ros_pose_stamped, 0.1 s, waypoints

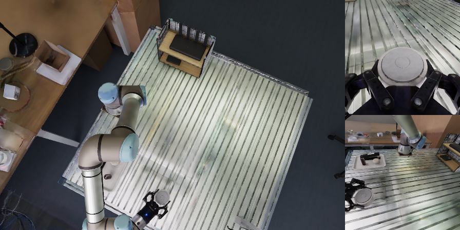R 514 -358 70, 31 86 -40, 94 -33 0, 82. Camera 504 -239 1419, -11 23 -97, 90 44 0
pose: {position: {x: 0.5142, y: -0.3579, z: 0.0698}, orientation: {x: -0.683, y: -0.483, z: -0.447, w: 0.316}}
gripper: {position: 0.0818}

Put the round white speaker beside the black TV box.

pose: {position: {x: 0.4843, y: -0.2584, z: 0.0730}, orientation: {x: -0.686, y: -0.481, z: -0.447, w: 0.312}}
gripper: {position: 0.0414}
